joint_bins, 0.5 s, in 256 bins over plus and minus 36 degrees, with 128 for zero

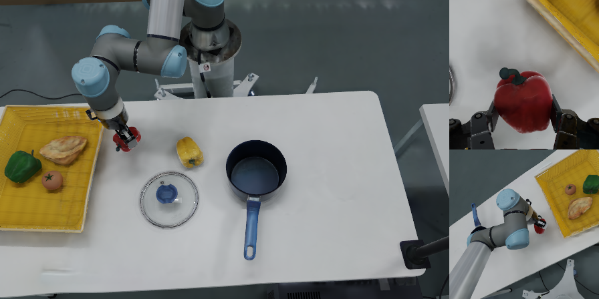R joints 106 -104 -113 -53 90 40, 531 16 84, 0 0 -100, -40 -91 0, 58. Camera 827 512 1011, -39 -21 -90, -47 88 -1

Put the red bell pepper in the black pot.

128 134 133 117 128 128 52
